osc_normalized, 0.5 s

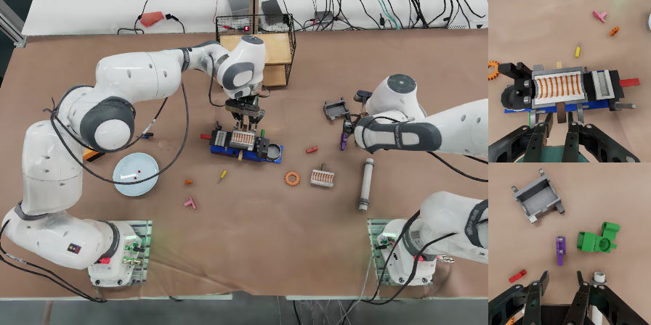R 369 -376 114, 3 -6 -100, -25 -97 5, 48. L 434 42 102, -34 7 -94, 26 96 -3, 25. Camera -57 34 1055, 33 2 -94, -1 -100 -2

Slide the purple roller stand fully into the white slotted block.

[0.001, -0.007, -0.272, 0.006, -0.015, 0.007, -0.15, -0.005, 0.004, 0.000, 0.000, 0.000, 0.000, 0.39]
